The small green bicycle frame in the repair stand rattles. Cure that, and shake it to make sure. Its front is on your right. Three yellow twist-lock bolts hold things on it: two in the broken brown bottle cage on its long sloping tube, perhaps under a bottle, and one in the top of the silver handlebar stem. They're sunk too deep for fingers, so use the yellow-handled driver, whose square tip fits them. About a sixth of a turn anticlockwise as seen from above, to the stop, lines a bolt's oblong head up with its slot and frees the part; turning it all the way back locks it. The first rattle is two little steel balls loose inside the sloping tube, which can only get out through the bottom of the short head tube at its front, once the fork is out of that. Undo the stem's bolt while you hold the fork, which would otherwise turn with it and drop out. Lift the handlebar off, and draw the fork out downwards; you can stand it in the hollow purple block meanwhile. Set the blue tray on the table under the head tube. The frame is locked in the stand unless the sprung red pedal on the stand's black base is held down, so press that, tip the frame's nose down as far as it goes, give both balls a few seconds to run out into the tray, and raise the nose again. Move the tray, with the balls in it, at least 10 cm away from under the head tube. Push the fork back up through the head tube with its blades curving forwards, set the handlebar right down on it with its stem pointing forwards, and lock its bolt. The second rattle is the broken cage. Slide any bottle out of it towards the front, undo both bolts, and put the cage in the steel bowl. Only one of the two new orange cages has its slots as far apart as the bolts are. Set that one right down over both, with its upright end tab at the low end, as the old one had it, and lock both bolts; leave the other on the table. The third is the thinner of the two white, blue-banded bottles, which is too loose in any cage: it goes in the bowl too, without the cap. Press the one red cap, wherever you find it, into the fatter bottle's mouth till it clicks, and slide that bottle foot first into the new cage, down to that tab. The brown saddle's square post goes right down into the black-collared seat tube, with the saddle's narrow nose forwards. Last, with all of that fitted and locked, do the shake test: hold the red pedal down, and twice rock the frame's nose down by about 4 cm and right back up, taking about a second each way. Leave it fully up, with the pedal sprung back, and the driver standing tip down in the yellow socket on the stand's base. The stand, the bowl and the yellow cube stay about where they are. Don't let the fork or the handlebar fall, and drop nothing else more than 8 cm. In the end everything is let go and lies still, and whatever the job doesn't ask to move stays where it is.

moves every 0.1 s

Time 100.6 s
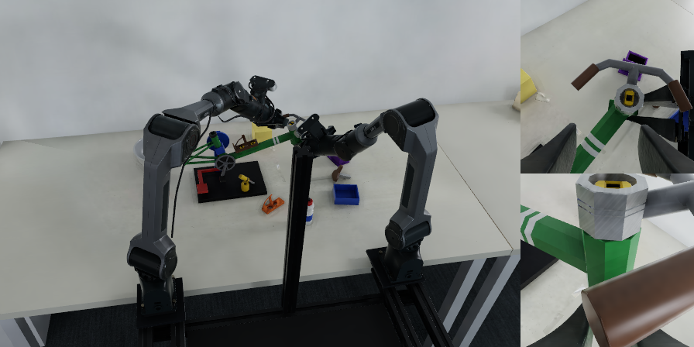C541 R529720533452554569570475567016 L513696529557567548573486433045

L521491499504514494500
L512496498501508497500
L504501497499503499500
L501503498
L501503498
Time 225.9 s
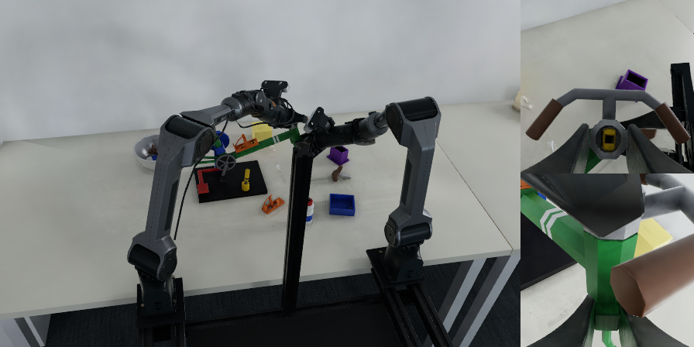C541 R529718534433554551547478586016 L523701534551566555584477451026

hold
hold
L501501500500500500516
L501501500500500500516
L501501500500500500513
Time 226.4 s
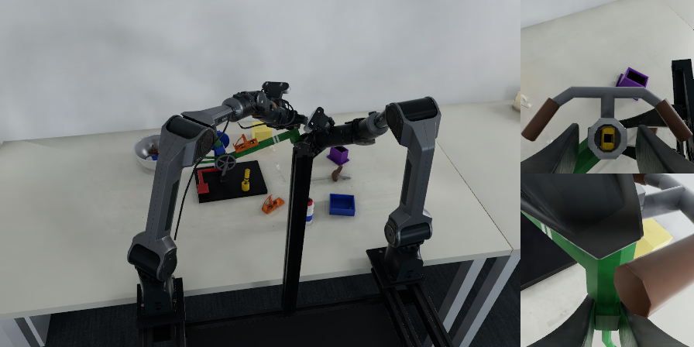C541 R529718534433554551547478586016 L523702534551567554584477450041

L499498500
L499496501
L499496501
L490483498500498500500
L481471494498496500500
L477478489493490501500
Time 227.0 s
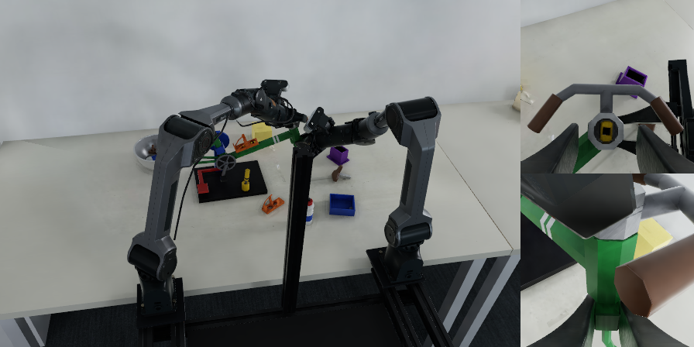C541 R529718534433554551547478586016 L521698532549568554585476453041

L476490486489486502500
L476508483486482504500
L477519481485481506500
L478526477486481508495
L478531474486481510495
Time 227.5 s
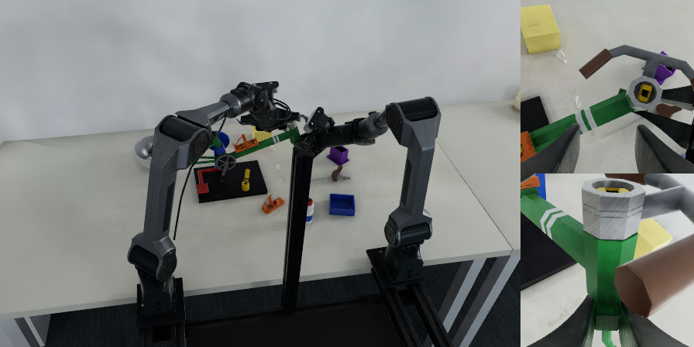C541 R529718534433554551547478586016 L512702526531580551595476480038

L476533474488481511495
L475533474489480512500
L474532475492480513500
L474530477494480513500
L480523484496486510500
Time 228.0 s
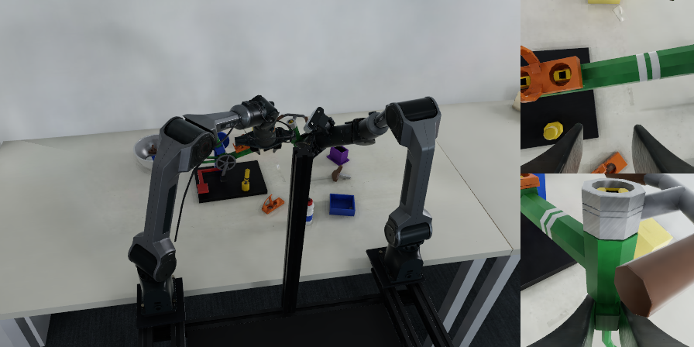C541 R529718534433554551547478586016 L504714516505588547599490508035

L481521487497487510500
L481521488498488511500
L481521487498488511500
L483518489499491509500
L485515491500492508495
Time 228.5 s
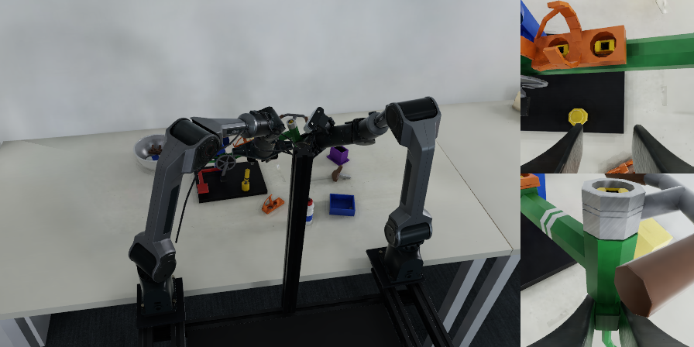C541 R529718534433554551547478586016 L499719513489588546598501522033

L486513493500493507495
L487513494500493507500
L486512494500494507500
L487512493500494507500
L487511493500494508500
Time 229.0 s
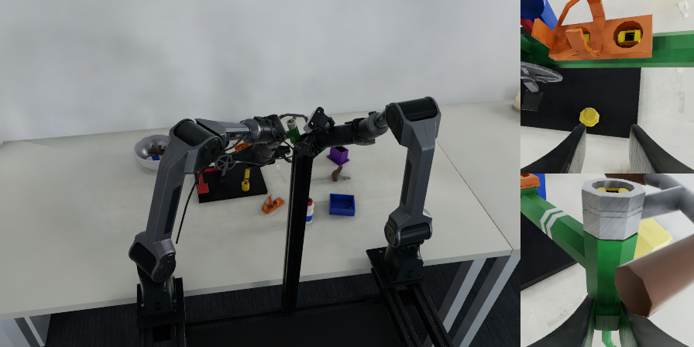C541 R529718534433554551547478586016 L496722511481586547595505530030

L487511494500494507500
L489509495499496506500
L491507495499498505500
L493505496498499504500
L493505496498499503500
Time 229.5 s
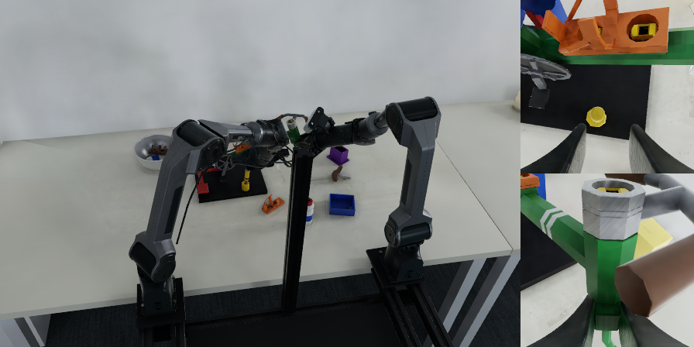C541 R529718534433554551547478586016 L495724511477585547594508533030

L493505496498499503500
L493505496498499503500
L494504497499499503500
L496503498
L498501499
hold
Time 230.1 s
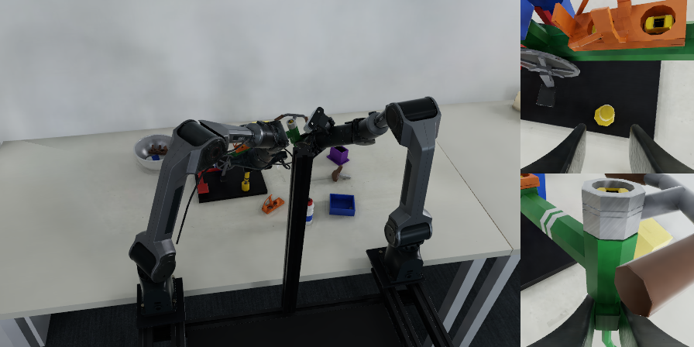C541 R529718534433554551547478586016 L493725510474585546594511534030

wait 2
L497506504
L495512507
L494515509500499500500
L497511508
L498509508
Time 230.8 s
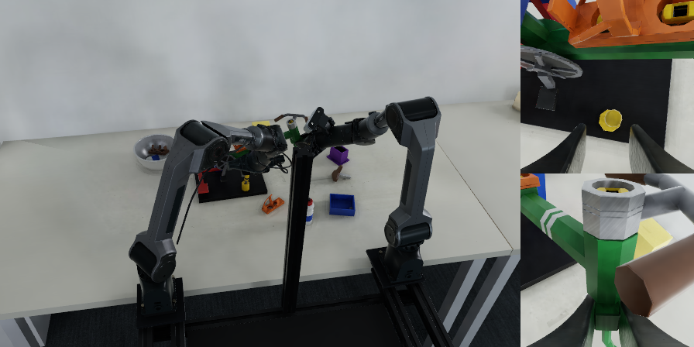C541 R529718534433554551547478586016 L491729511471585545593513535030

L499507508
L499508508
L499508508
L499508508
L498508508
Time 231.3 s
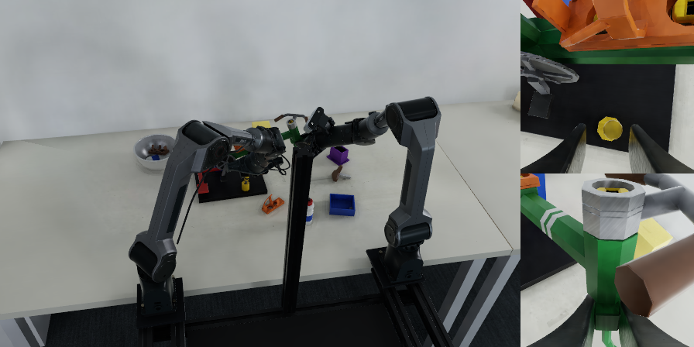C541 R529718534433554551547478586016 L490732513471585545593513535030

L499506507
L500503505
L501501504
L501500503
L501500503
L501500503
L501500503
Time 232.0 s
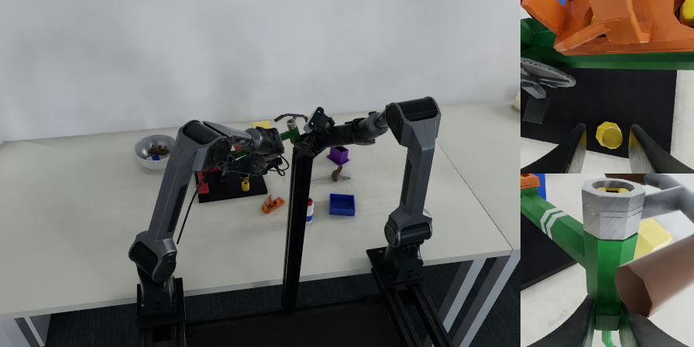C541 R529718534433554551547478586016 L490733514472585545593512535030

L500500502
hold
hold
hold
hold
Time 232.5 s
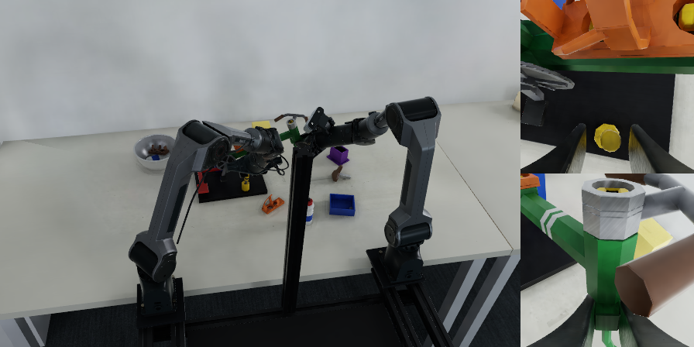C541 R529718534433554551547478586016 L490733514473585546593511535030

R500500500503507500490 L500500500500500500470
R499499500505515501490 L500500500500500500470
R500500500506520501490 L501485500500500500485
R500499500507521502490 L502470499500500499488
R500499500506519502490 L496459497502499498488
